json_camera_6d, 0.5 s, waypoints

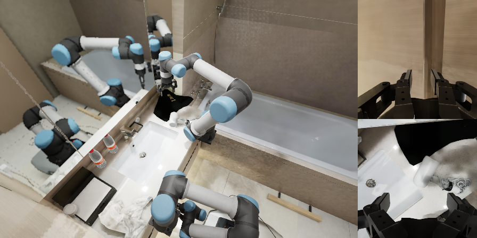R -82 -186 1213, 0 67 74, 92 -29 25, 83. L -55 689 1361, -77 4 64, -45 -75 -49, 29. Camera 1742, 0 -66 -75
{"right": {"position": [-0.082, -0.186, 1.213], "rotation": [-0.384, -0.686, 0.618, 0.923, -0.287, 0.255], "gripper": 0.083}, "left": {"position": [-0.055, 0.689, 1.361], "rotation": [-0.457, 0.665, -0.591, -0.446, -0.746, -0.495], "gripper": 0.029}}

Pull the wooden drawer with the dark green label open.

{"right": {"position": [-0.073, -0.176, 1.218], "rotation": [-0.445, -0.681, 0.582, 0.895, -0.320, 0.310], "gripper": 0.070}, "left": {"position": [-0.069, 0.693, 1.377], "rotation": [-0.459, 0.664, -0.590, -0.446, -0.747, -0.494], "gripper": 0.029}}
